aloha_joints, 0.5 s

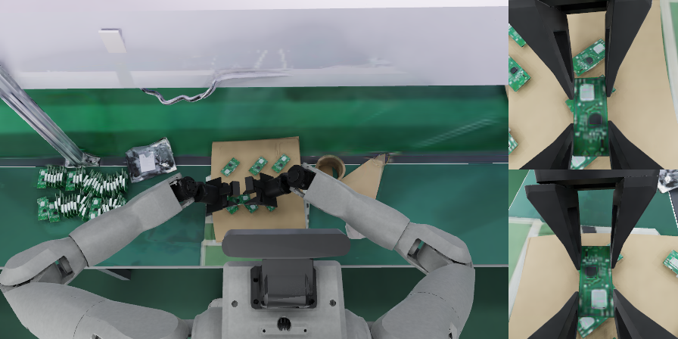R joints -34 -38 67 98 -19 -21 45, 442 73 80, -10 76 -64, 99 12 -1, 31. L joints 35 60 -70 -108 23 20 36, 437 119 78, 10 -65 -75, -100 -8 -6, 31. Camera 32 43 1345, 37 1 -93, 1 -100 0
[0.610, 1.039, -1.226, -1.888, 0.409, 0.348, 0.624, 0.35, -0.593, -0.660, 1.168, 1.706, -0.333, -0.370, 0.779, 0.35]

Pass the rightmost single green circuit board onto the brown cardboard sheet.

[0.609, 1.044, -1.225, -1.894, 0.411, 0.349, 0.622, 0.53, -0.593, -0.660, 1.168, 1.706, -0.333, -0.370, 0.779, 0.20]
